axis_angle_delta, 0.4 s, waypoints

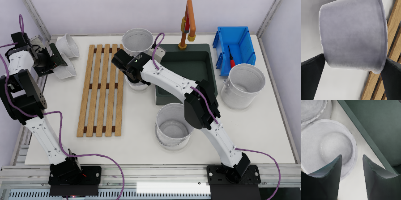R 403 18 126, 67 -34 -66, -56 -81 -16, 30. L 476 440 90, 59 -15 -79, 27 -89 36, 75. Camera -171 1 943, 48 1 -88, 0 -100 -1

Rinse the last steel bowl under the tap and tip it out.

right position: 0.0 0.0 0.1; rotation: 0.76 -0.65 0.01 0.1; gripper: 3.1
left position: -0.1 0.0 -0.1; rotation: -0.22 0.59 0.78 0.7; gripper: 8.7
